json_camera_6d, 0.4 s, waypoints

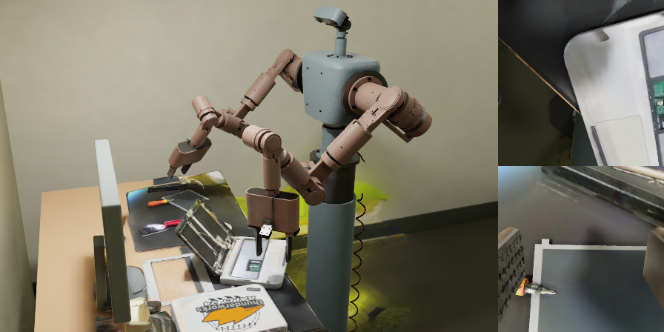R -281 25 2137, -44 57 69, 72 -24 65, 59. L 69 246 1532, 4 94 34, -89 -12 44, 82. Camera 873, 0 -94 -34
{"right": {"position": [-0.281, 0.025, 2.137], "rotation": [-0.537, -0.787, 0.303, 0.717, -0.238, 0.655], "gripper": 0.059}, "left": {"position": [0.069, 0.246, 1.532], "rotation": [-0.456, 0.316, -0.832, -0.889, -0.123, 0.440], "gripper": 0.082}}

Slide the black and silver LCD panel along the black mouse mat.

{"right": {"position": [-0.301, 0.035, 2.152], "rotation": [-0.558, -0.751, 0.354, 0.722, -0.229, 0.652], "gripper": 0.037}, "left": {"position": [0.069, 0.246, 1.532], "rotation": [-0.456, 0.316, -0.832, -0.889, -0.123, 0.440], "gripper": 0.082}}
